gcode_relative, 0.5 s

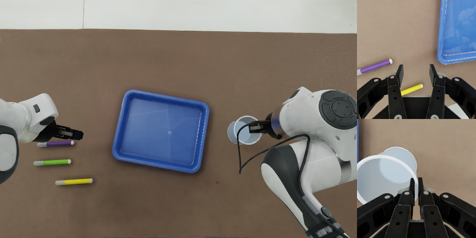R 521 -259 150, 1 2 -100, 9 -100 -2, 7. L 505 328 140, -5 -23 -97, -20 -95 23, 50. Camera 444 12 865, 15 -2 -99, 0 -100 2

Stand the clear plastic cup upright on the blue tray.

T1 G91 G1 X6.3 Y136.2 Z-0.6 A0.0 B0.0 C-0.1 S0.0
T2 G91 G1 X0.0 Y0.0 Z0.0 A0.0 B0.0 C0.0 S49.9
